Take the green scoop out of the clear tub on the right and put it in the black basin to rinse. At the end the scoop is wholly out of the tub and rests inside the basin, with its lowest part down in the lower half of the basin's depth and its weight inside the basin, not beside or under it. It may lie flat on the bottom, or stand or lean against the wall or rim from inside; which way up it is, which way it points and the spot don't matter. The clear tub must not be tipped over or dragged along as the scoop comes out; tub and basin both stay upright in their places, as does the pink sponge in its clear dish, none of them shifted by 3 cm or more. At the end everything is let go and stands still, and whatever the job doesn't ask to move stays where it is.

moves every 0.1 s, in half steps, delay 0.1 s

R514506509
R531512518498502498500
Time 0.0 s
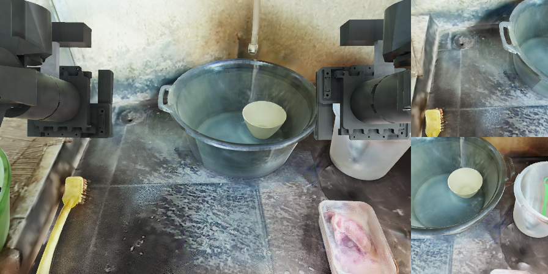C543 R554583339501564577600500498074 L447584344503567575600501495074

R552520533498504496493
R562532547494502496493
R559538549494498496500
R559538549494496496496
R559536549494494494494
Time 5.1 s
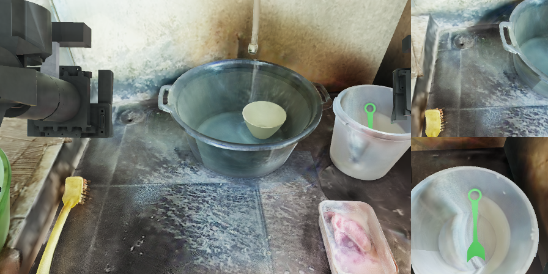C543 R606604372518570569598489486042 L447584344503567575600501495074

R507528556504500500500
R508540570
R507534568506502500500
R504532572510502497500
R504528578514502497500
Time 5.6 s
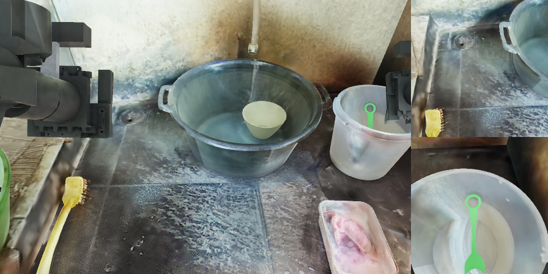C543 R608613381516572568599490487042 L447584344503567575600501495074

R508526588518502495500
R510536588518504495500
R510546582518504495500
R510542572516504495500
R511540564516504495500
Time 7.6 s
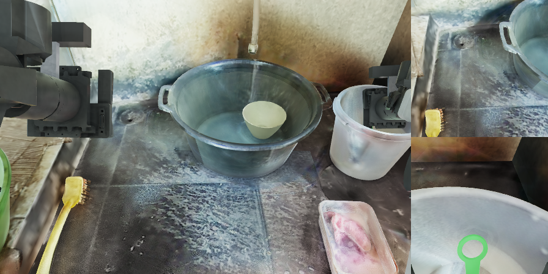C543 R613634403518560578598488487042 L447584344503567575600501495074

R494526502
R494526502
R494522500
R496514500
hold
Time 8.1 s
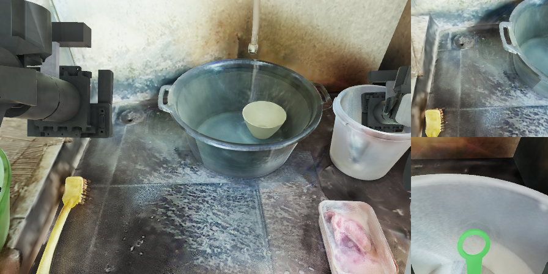C543 R613638402518561577598489486042 L447584344503567575600501495074

R500494504
R500494504
R498496502
hold
hold
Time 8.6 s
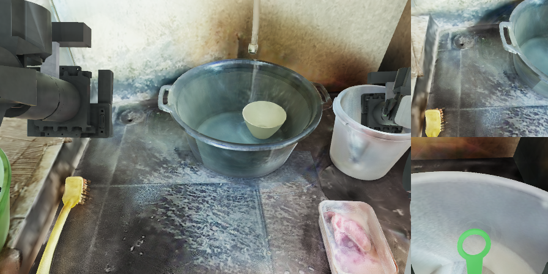C543 R613638403518560578598490485042 L447584344503567575600501495074

R498498500500500500495
R498498500500500500495
R500498500500500500490
R500498500500500500490
R500498500500500500490
R500498500500500500490
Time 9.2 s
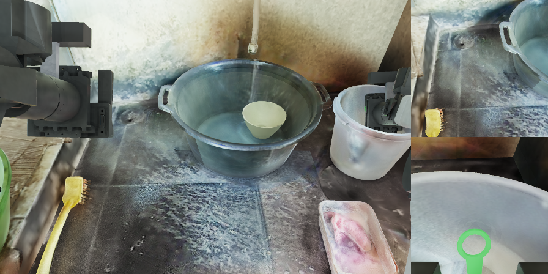C543 R613638403518560578598490485024 L447584344503567575600501495074

R500498500500500500490
R500498500500500500492
R500498500500500500495
R500498500500500500495
R500498500500500500495
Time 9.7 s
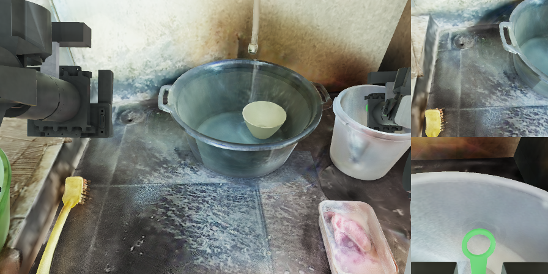C543 R612638403518560578598490485008 L447584344503567575600501495074

R500498500498500500495
R500498500498500500495
R500482500500498498505
R498466500500496496500
R494438500502492494500
R492408502503488490500
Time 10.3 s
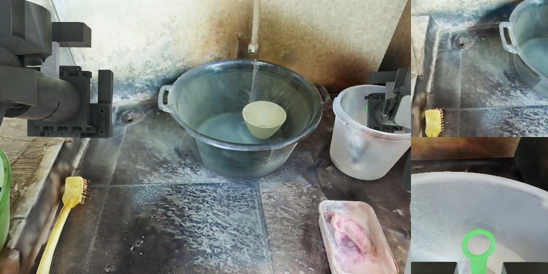C543 R612638403518560578598490485008 L447584344503567575600501495074

R484368505505482486500
R478328507509478482500
R484338509511482481500
R476320509515480479500
R466320504513478477500
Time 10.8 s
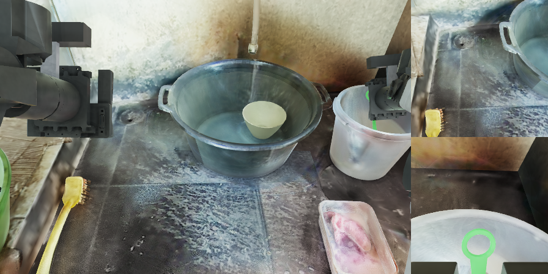C543 R610622405514558580599484494008 L447584344503567575600501495074

R450324499511476475500
R456360494507482482500
R450358493509482482500
R451374490507484482500
R453382488505486482500
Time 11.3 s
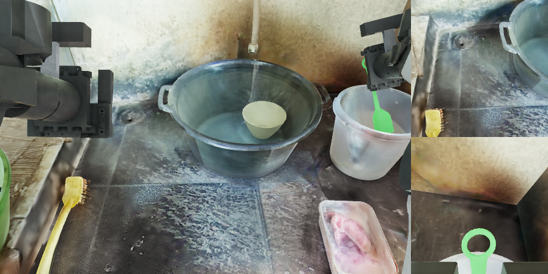C543 R601603408510553584597475504008 L447584344503567575600501495074

R467400486505490484500
R483418483505494488500
R501434480503498490500
R509442480504500492500
R509442482506502492500
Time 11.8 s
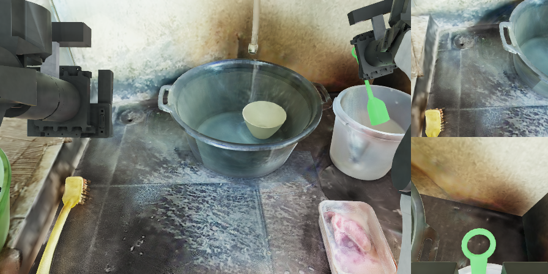C543 R595598408507554584596472510007 L447584344503567575600501495074

R509442486508502492500
R507444488508502492500
R506454492506502494500
R506478494
R506502498
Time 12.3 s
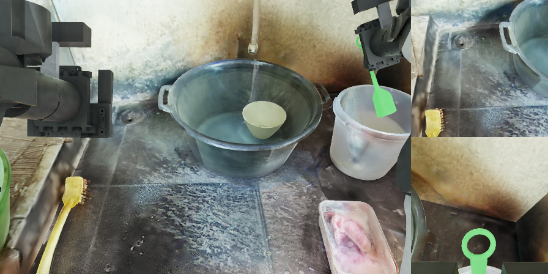C543 R595588407508549587595469509007 L447584344503567575600501495074

R504516498
R504518500
R502516500
R502514502
R500514502
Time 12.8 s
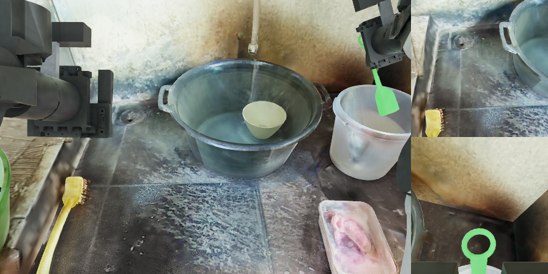C543 R596588406509550586594468509007 L447584344503567575600501495074

R500512502
R500512502
R500512502
R500512502
R486502505500496500500
R470492506500494498500
R446480509500490494500
R426466510501488490500
R414456510501486490500
R408452509503488490500
R412450506505490490500
R416458502503492488500
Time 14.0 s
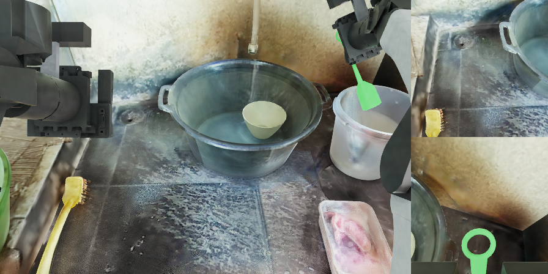C543 R580586409504551586592464517007 L447584344503567575600501495074

R442460497503494490500
R438460497504496492500
R434462497506496492500
R422464500506494492500
R436466499506496494500
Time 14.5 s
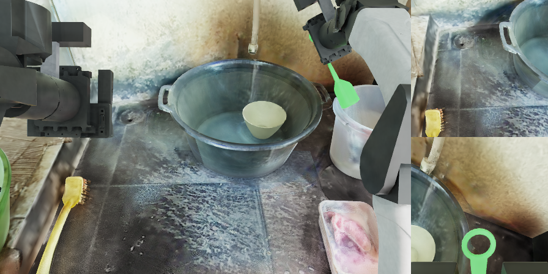C543 R567587410503553585589460521007 L447584344503567575600501495074

R430476500504494494500
R432484499504496496500
R424494502502496496500
R442496501
R436512503500496498500
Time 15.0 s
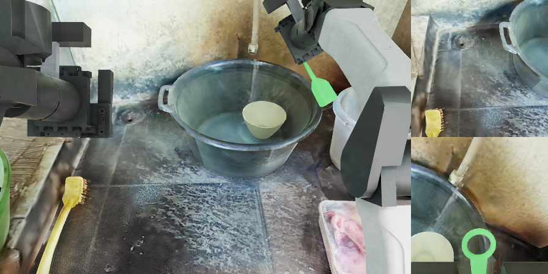C543 R552586410501553585586457526007 L447584344503567575600501495074

R436528505496498498500
R430544508494498498500
R444544509
R442560511492498500500
R444566511492498500500
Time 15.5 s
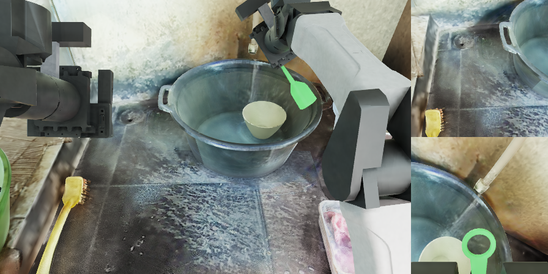C543 R540591410499555584584455531007 L447584344503567575600501495074

R440574511492498500500
R450560511
R449570513494498502500
R449580513494498502500
R447594515492498502500
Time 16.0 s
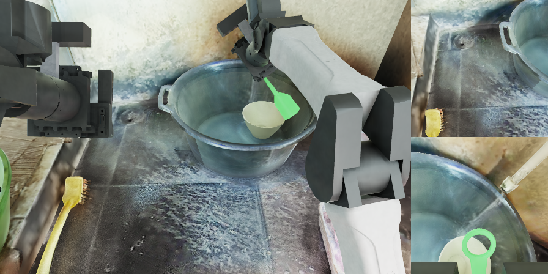C543 R532599410497559581582455535007 L447584344503567575600501495074

R455584512494498502500
R454590510494498502500
R454590508494498502500
R453594512494498502500
R461580512
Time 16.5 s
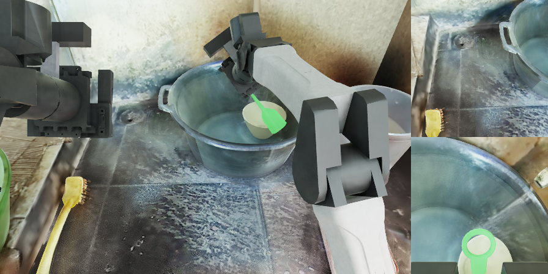C543 R525613411496564577581456540007 L447584344503567575600501495074

R460588508496498502500
R460588506496498504500
R458592506496498504500
R456604504496496504500
R456614500494496502500
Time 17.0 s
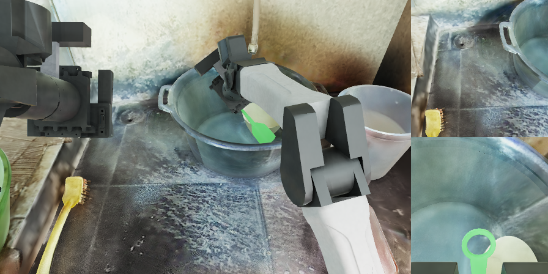C543 R519626410494567574579458544007 L447584344503567575600501495074

R462598498496496504500
R464586504498498504500
R470574508500498506500
R473562513502498506500
R477558517502498506500
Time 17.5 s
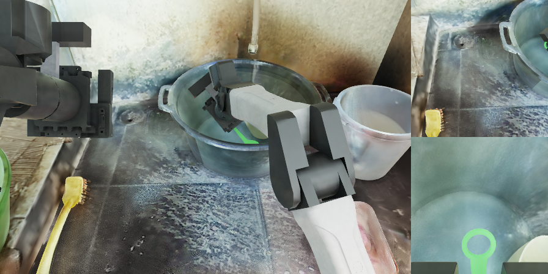C543 R516640409494570571578459548007 L447584344503567575600501495074

R479550519502498506500
R481542523502498506500
R481528525504498506500
R481522521504500508500
R485524517502500506500
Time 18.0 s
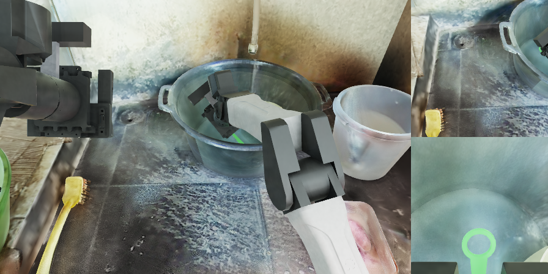C543 R515646412493570571578459548007 L447584344503567575600501495074

R487530515502500506500
R489536515
R491536510
R489534511
R488530507
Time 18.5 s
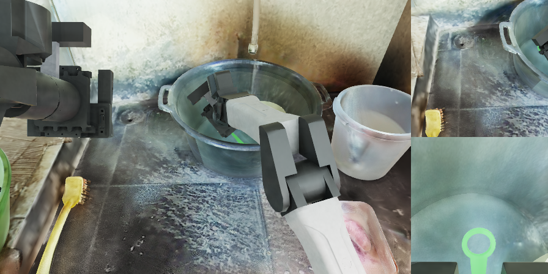C543 R514647414493569572578459547007 L447584344503567575600501495074

R488526505
R488526503
R488526503
R490524503
R494518500
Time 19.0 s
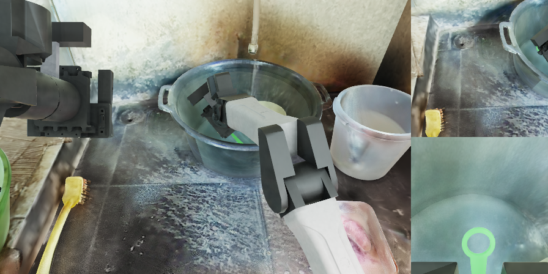C543 R514649414493569572578458547007 L447584344503567575600501495074

R496514498
R496508498
R496506496
R496506498
R498504498
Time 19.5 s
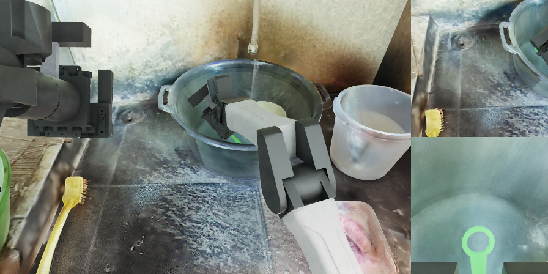C543 R514650415493569572578459547007 L447584344503567575600501495074

R498504498
hold
R496502498
hold
R498502498498498500527
R500500498498498500527
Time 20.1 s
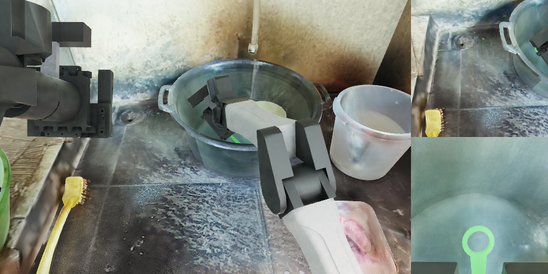C543 R514651414492569572579460547016 L447584344503567575600501495074

R502498500500498498517
R504488502
R504484504
R504484504
R504486502
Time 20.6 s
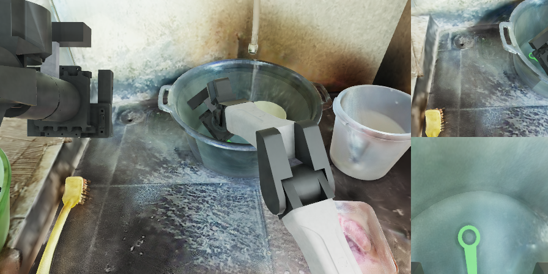C543 R513653414491570571579461548035 L447584344503567575600501495074

R502472496
R499456488
R501428476
R498392468
R498348462508500500507
R495360478510500501507
R499350472510500501505
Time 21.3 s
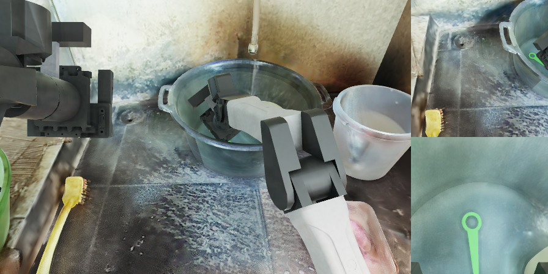C543 R514642408491572569578462549042 L447584344503567575600501495074

R508356460506502500513
R517360435500502498513
R516356427500502498521
R514354423500502498512
R509376431500502498512
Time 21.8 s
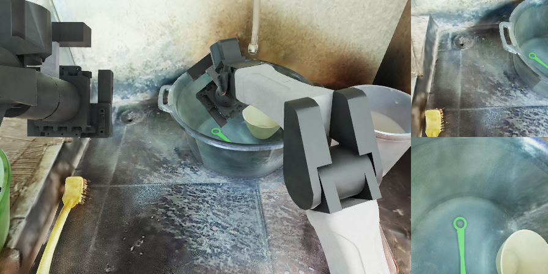C543 R515617400490569572579461548071 L447584344503567575600501495074

R505404438
R505448450
R508480462494504496500
R511494471496504496500
R511490475496506496500
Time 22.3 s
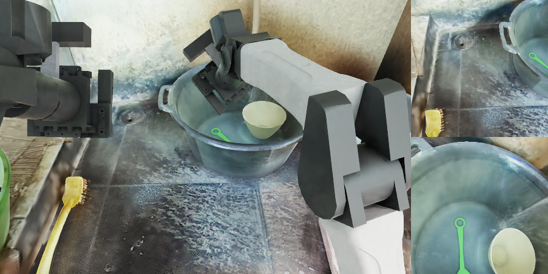C543 R515608395489569571578461549072 L447584344503567575600501495074

R509480482
R507470488504506498500
R505468490506504500500
R504472494
R502484498
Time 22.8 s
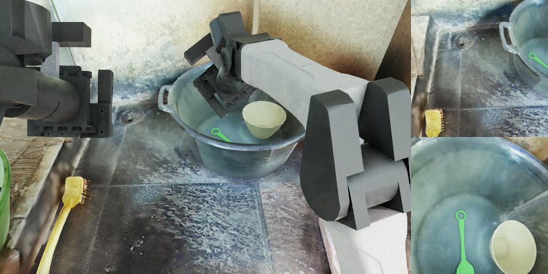C543 R516605393491569571578461548072 L447584344503567575600501495074

hold
R500512502
R498514502
R498512504
R498510504
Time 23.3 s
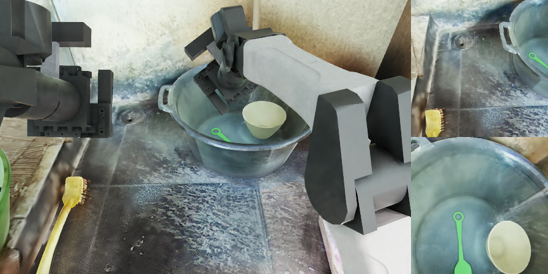C543 R516604392492569572579460547072 L447584344503567575600501495074

R498508504
R498508504
R496506504
R498504506
R498506504
R498506504
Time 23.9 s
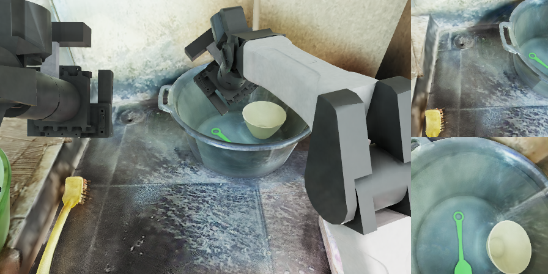C543 R516604392492569572579460547072 L447584344503567575600501495074

R498506502
R498506502
R498508500
R500508500
R500508500
R498506500
R498506500
R500506500
R500504500
